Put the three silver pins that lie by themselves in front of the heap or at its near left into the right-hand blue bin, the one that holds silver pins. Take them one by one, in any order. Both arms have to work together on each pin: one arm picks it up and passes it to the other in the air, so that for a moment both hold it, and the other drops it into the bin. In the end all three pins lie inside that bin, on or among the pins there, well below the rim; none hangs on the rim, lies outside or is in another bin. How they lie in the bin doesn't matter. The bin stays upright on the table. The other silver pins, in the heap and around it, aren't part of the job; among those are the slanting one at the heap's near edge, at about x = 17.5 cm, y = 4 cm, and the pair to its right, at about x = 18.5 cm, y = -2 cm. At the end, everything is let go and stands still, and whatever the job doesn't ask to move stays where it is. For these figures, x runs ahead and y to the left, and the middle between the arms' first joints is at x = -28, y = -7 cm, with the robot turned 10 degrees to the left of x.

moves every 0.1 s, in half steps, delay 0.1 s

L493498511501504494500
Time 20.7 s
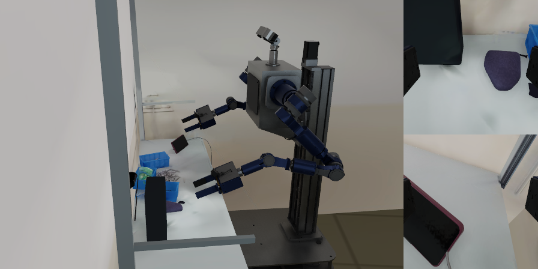C521 R470691793408538491478470593086e610673823 L490691594407536489489502599086e632676608

R501500494 L490508523501510486500
R501500494 L482504538502518480500
L477504552501524474500
L473504566497530470500
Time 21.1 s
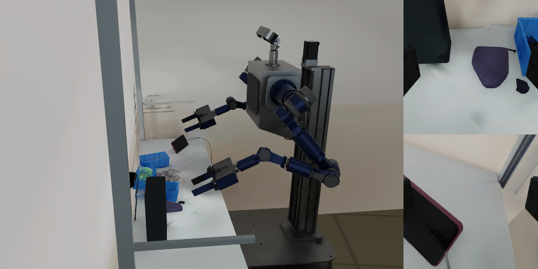C521 R470691793408538491479470593086e610673823 L487691600411546498498501600086e622679597

L472506574498532466500
L471506583494536463500e319494407
L471506587490540463500e306476428
L475510590486542462500
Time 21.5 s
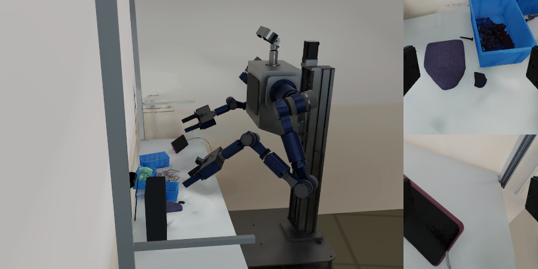C521 R470691793408538491478470593086e610673823 L481691618427566518524500597086e590680579

L476512594486540464500
L480514594483540468500
L488518595481542470500
L491520590481538474500
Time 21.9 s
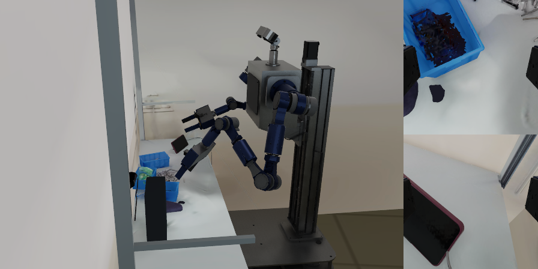C521 R470691793408538491478470593086e610673823 L476693640454584528553501585086e554672579

L495522590482538478500
L500524582486536484500
L502524575489532489500
L506524563495526493500
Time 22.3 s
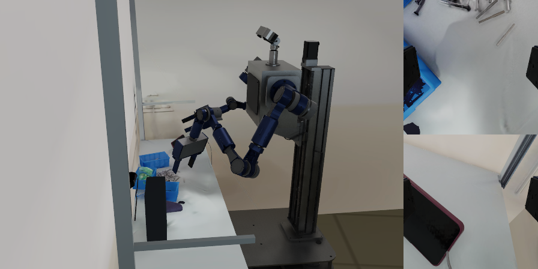C521 R470691793408538491478470593086e610673823 L475697659474592528575501566086e535664591

L509526553496522496500
L510520537498516498500
L510518521498512498500e505512527
L505512507498506498500e506512521
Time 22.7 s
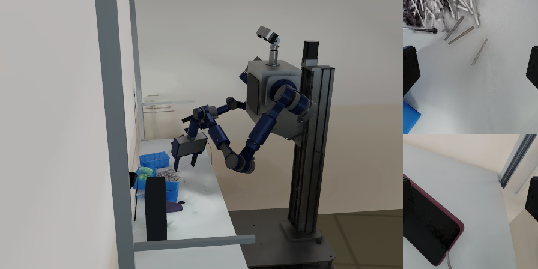C521 R470691793408538491478470593086e610673823 L476700671480593531585501553086e531663598

L504508498
L505508492
L505508492
L505510492
L503510492
L503508494
L505508494
L505508492
L505508492
L503508492
L503508492
L505508492
L505508494
L503508494
L503508492
L505508492
L505510492
L505510492
L505508494
L503508494
L503508492
L505508492
L505508492
L505508492
L503516488487514491460
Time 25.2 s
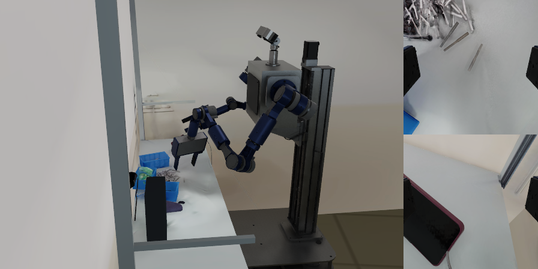C521 R470691793408538491478470593086e610673823 L476701672480593532586501551086e531663601

L504524484477528486460
L504528482467540485460
L504532478459550484469
L502534482465544488486e475472566
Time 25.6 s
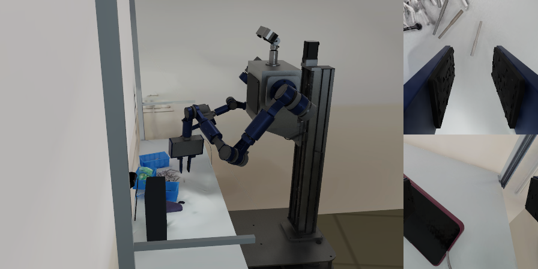C521 R470691793408538491478470593086e610673823 L477706669495599516596500528024e524656606

L499536486473534493500e495496564
L505536494486516497500
L503536494
L503530494
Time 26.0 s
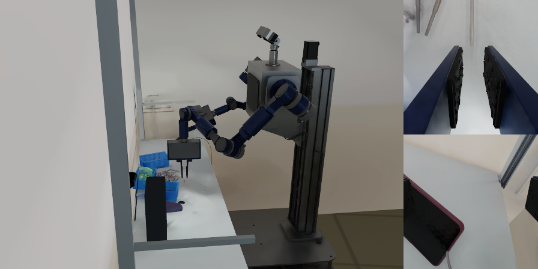C521 R470691793408538491478470593086e610673823 L477713668500600501600500508016e522653616

L505522494e518524518
L503512494e516520518
L502506496
L504504496
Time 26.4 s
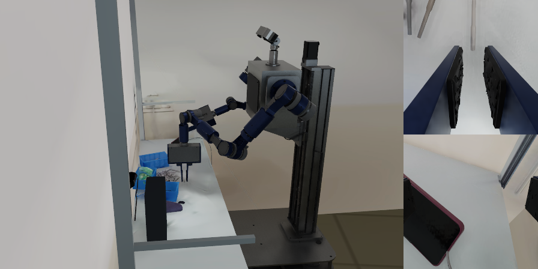C521 R470691793408538491478470593086e610673823 L477717667500600501600500508016e524657618

L504504496
L503504494
L503504494
L503504494
L503504494
L502504496
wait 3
L502502502
L499502506500502500500
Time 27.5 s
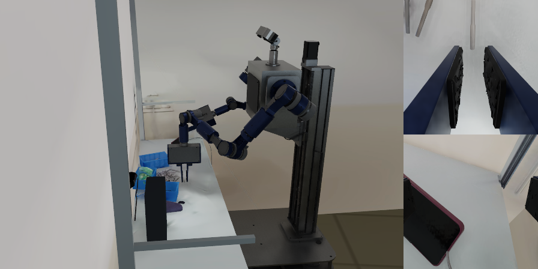C521 R470691793408538491478470593086e610673823 L477717667500600500600499508016e524657618

L499502508500504502500
L499502508e512512517
L502506504e514516518
L502508502
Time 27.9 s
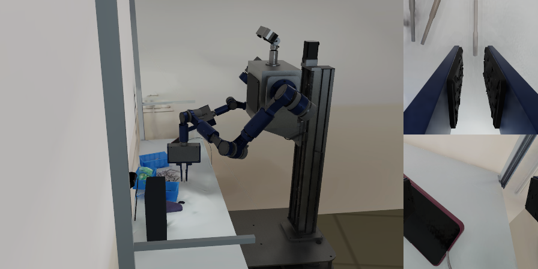C521 R470691793408538491478470593086e610673823 L476717669499600501600501507016e525657620

L500510500
L500506500
L500506500
L500506500e511512509
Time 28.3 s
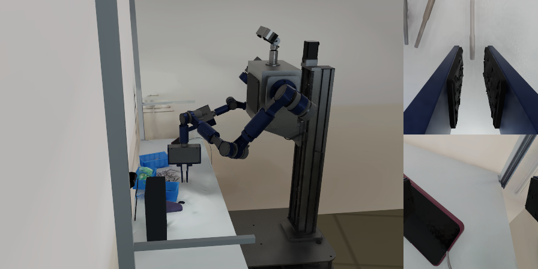C521 R470691793408538491478470593086e610673823 L477718669500600500600500507016e526658621

L502506498e513512511
L502508500
L500508500
L500506500
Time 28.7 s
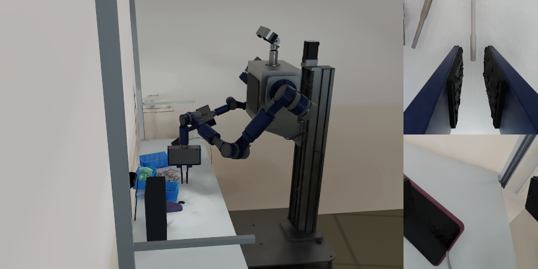C521 R470691793408538491478470593086e610673823 L476720669500600500600500507016e527660622

L500506500
L500500500
L500500500
hold
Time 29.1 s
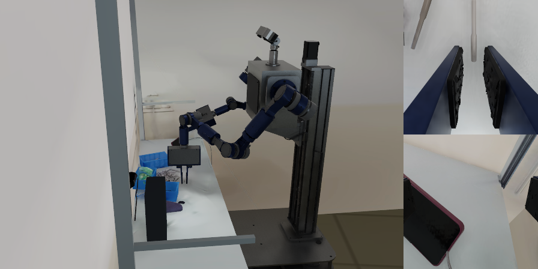C521 R470691793408538491478470593086e610673823 L476720668500600500600500506015e528660622

L500500500
L500498498
hold
R500496482498494498460 L502500500500500500485
R502492466498490496460 L502502500500500500485
R504488440497482494460
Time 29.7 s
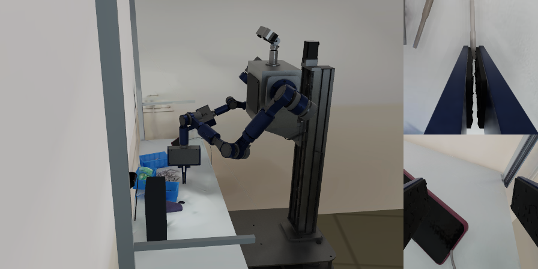C521 R471691791409539488476471593055e608673825 L476720668499600500600501506002e528660622

R504488420495476491476
R506486402495470489493 L500490500
R508484388495466487500 L500478500
R507486378497464488500e403534488 L496464518510508501499e499496506
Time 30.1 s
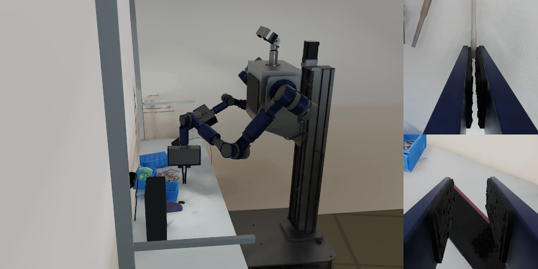C521 R472688772416545469456478587023e596676829 L476720668500600500600500506002e528660622

R507486370497462486500e393536469 L493454533520516500499e498496502
R510488366496462483500 L489448545534524500499
R508488360498460484500 L486442555544532499499
R508494362500462484500 L486444555545534495499
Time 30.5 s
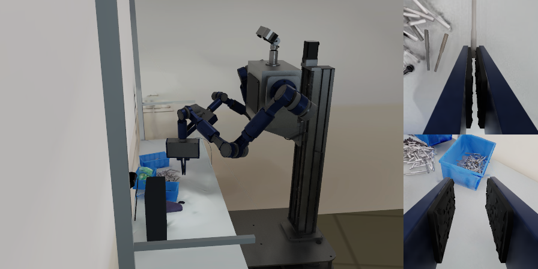C521 R474686743434553446431486571023e573682824 L475709676502598519600500491002e526658622

R504494366501464486500 L486448553543534490499
R505500372501464486500 L489458543535526492499
R504502380501466488500 L493468533527518493499
R500510400503472488500 L496486516513508495499
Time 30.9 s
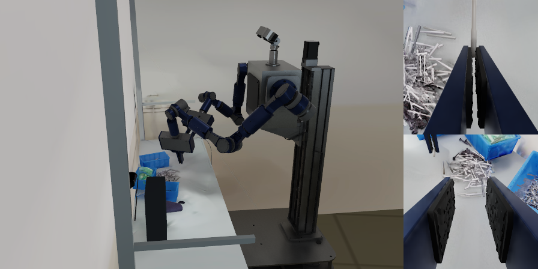C521 R476687715458560432413495549023e550684808 L472700686514589545595501469002e522653620

R499514413503476490500 L498494504
R496514437503482494500
R494516461502488496500
R496508481
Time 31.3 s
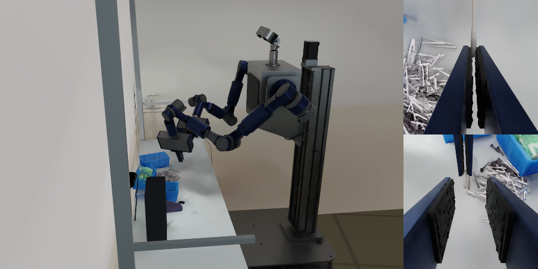C521 R476690700472563428407499536023e539681797 L472699687516587547594500467002e521651621

R498500496
R500500500
hold
R501506492
R499510486
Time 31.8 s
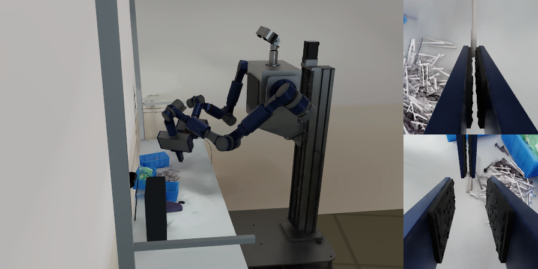C521 R475691697475564428406500533023e538680796 L472699687516587547594500467002e521651621

R496516477
R493522475
R494516479500500498492
R497510488500500500492
